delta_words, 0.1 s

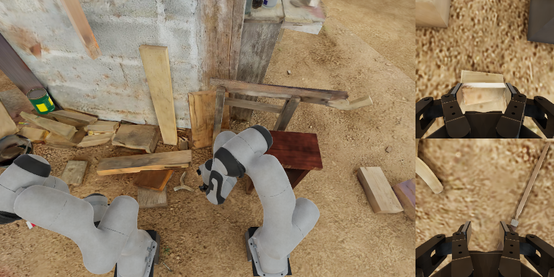R 29 1306 483, -2 100 1, 88 1 47, 41. L -495 1327 289, 35 94 3, 16 -3 -99, 59. Camera 1376, 1 84 54, 100 -1 0

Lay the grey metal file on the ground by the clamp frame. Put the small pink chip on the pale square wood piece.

R left 66 up 5 away 9 ccw 21 tipright 1 close 2 L left 3 down 11 away 3 tipaway 2 close 40
